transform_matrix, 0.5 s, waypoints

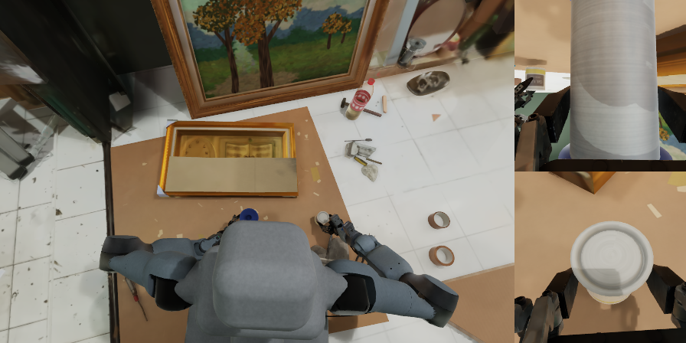R 314 -321 61, 54 44 -72, 64 -77 0, 62. L 287 56 106, 58 -66 -48, 75 67 0, 75. Camera 16 10 1446, 37 1 -93, 3 -100 0
right matrix: 0.552 0.639 0.535 0.314 0.462 -0.769 0.442 -0.321 0.694 0.003 -0.720 0.061; gripper: 0.062
left matrix: -0.318 0.747 0.584 0.287 0.357 0.665 -0.656 0.056 -0.878 0.000 -0.478 0.106; gripper: 0.075

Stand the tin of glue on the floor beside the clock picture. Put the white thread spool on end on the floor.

right matrix: 0.553 0.639 0.535 0.315 0.462 -0.770 0.441 -0.322 0.693 0.004 -0.721 0.061; gripper: 0.021
left matrix: -0.314 0.746 0.587 0.289 0.354 0.666 -0.657 0.054 -0.881 0.002 -0.473 0.103; gripper: 0.040
